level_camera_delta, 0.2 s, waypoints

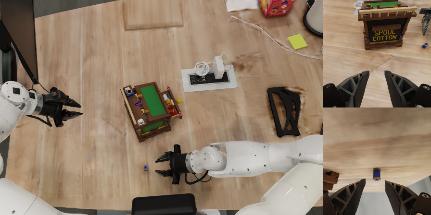R -29 1116 247, -76 64 7, -8 1 -100, 33. L -319 979 423, 62 76 17, 27 0 -96, 26. Camera 1169, -1 91 40, 100 1 0

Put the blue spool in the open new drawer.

R476518498499499500501 L500500500500500500500
